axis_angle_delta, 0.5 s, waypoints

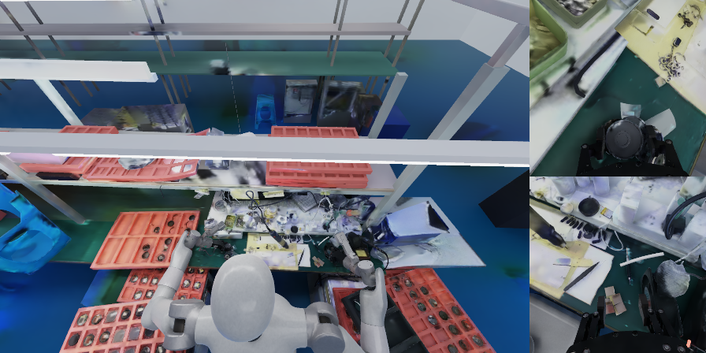R 345 -371 200, 61 33 -73, 47 -88 -1, 40. L 423 220 35, 18 -60 -78, -74 -60 29, 50. Camera -56 -49 1276, 65 3 -76, 3 -100 -1

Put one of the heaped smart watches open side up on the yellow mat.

right position: 1.0 3.3 -12.2; rotation: -0.32 0.73 0.60 13.9; gripper: 4.0
left position: 0.1 0.0 0.1; rotation: -0.50 -0.30 0.81 0.1; gripper: 3.3
